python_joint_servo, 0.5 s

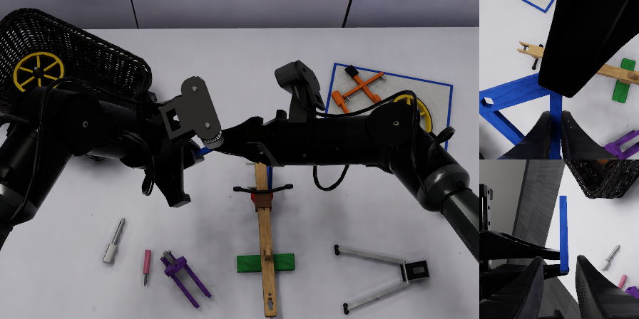R joints 26 105 -76 78 53 -33, 351 36 253, 16 91 -38, 27 -41 -87, 23. L joints -24 93 -85 -19 62 57, 341 79 236, 27 -42 -87, -93 -34 -13, 7. Camera 28 14 931, 40 0 -92, 1 -100 0
right.servo_j([0.460, 1.838, -1.327, 1.364, 0.932, -0.575])
right.gripper.move(0.023)
left.servo_j([-0.419, 1.625, -1.491, -0.329, 1.085, 0.999])
left.gripper.move(0.007)

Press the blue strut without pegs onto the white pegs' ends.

right.servo_j([0.474, 1.854, -1.334, 1.380, 0.897, -0.587])
right.gripper.move(0.000)
left.servo_j([-0.420, 1.626, -1.490, -0.327, 1.086, 0.999])
left.gripper.move(0.000)
